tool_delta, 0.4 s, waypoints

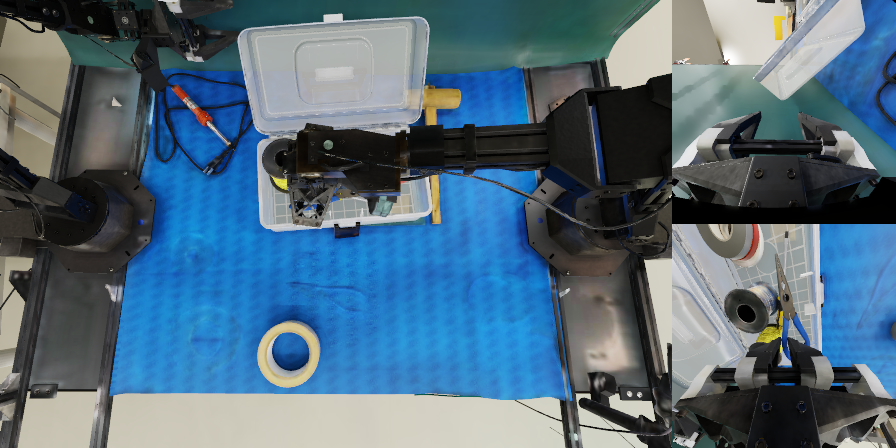R -37 560 187, -5 99 16, -13 15 -98, 9. L -192 516 476, 99 9 9, -9 100 1, 62. Camera 678, 0 98 20, 100 0 0

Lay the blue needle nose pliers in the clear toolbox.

R500508548500500499491 L500500500500500500501
